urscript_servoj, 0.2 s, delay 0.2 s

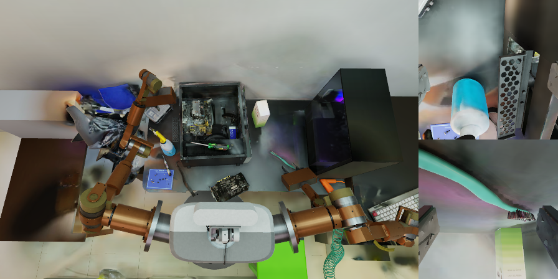R joints 82 -46 -138 -119 151 -44 82, 275 -406 42, 74 23 -64, -30 96 0, 53. L joints 31 93 -82 -78 -34 128 -47, 541 274 228, -7 -14 -99, 7 -99 14, 64. Camera -2 42 1373, 31 0 -95, 1 -100 0
servoj([1.4296, -0.8060, -2.4009, -2.0730, 2.6404, -0.7758, 1.4281]) # right
rq_move(95) # right
servoj([0.5388, 1.6287, -1.4254, -1.3695, -0.5992, 2.2384, -0.8187]) # left
rq_move(61) # left

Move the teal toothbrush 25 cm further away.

servoj([1.4920, -0.8073, -2.4137, -2.0643, 2.7408, -0.7952, 1.3737]) # right
rq_move(98) # right
rq_move(59) # left
